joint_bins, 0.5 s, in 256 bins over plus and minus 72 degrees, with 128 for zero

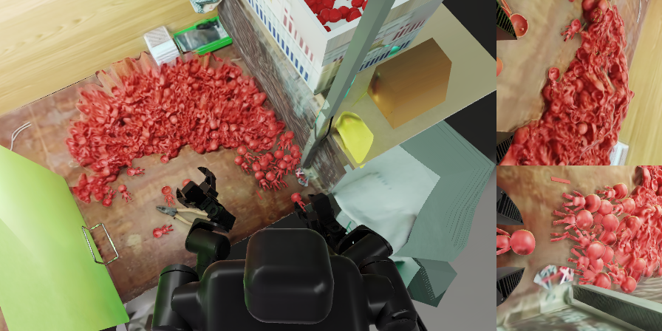R joints 31 -23 8 -159 -21 74 -7, 292 -135 71, 64 29 -71, 41 -91 0, 47. L joints 23 1 -12 -136 27 27 62, 392 271 100, 70 53 -48, 66 -73 17, 94. Camera 66 59 1220, 31 0 -95, -4 -100 -1

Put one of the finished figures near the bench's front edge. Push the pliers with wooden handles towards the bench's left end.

123 128 130 131 122 130 122 122 134 129 118 132 135 97 170 255
